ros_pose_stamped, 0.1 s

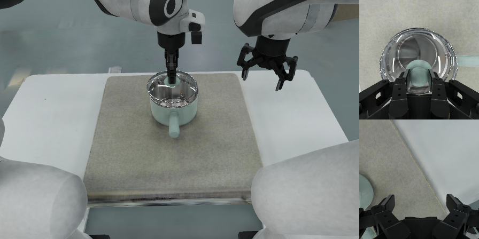R 384 -247 239, 0 0 -100, -50 -87 0, 85. L 462 0 209, -2 1 -100, -100 0 2, 30. Camera -195 -14 722, 68 -1 -74, -2 -100 -1
right_pose: {position: {x: 0.3842, y: -0.2469, z: 0.2387}, orientation: {x: -0.966, y: 0.258, z: 0.000, w: 0.001}}
right_gripper: {position: 0.0848}
left_pose: {position: {x: 0.4625, y: -0.0003, z: 0.2091}, orientation: {x: 0.706, y: -0.708, z: -0.011, w: 0.001}}
left_gripper: {position: 0.0300}

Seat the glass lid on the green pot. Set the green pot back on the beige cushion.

right_pose: {position: {x: 0.3841, y: -0.2468, z: 0.2385}, orientation: {x: -0.966, y: 0.258, z: 0.000, w: 0.001}}
left_pose: {position: {x: 0.4655, y: -0.0039, z: 0.1979}, orientation: {x: 0.706, y: -0.709, z: -0.001, w: -0.001}}
left_gripper: {position: 0.0000}
